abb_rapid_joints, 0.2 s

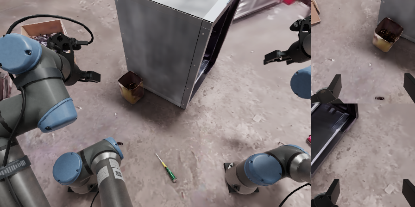R joints -72 -54 -112 -77 82 14, 373 -445 430, 47 0 -88, 1 -100 0, 88. L joints -61 -35 -113 -94 75 27, 263 303 445, 51 -1 -86, -4 -100 -1, 88. Camera -143 47 938, 53 -1 -85, 0 -100 1
T_ROB_R: MoveAbsJ [-72.5,-54.1,-111.6,-77.4,82.1,14.2], vmax, fine, tool0;
T_ROB_R: g_MoveTo 87.6;
T_ROB_L: MoveAbsJ [-61.2,-35.0,-113.4,-94.3,75.4,26.8], vmax, fine, tool0;
T_ROB_L: g_MoveTo 87.6;

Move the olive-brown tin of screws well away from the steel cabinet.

T_ROB_L: MoveAbsJ [-63.3,-37.6,-114.3,-91.1,75.7,26.8], vmax, fine, tool0;
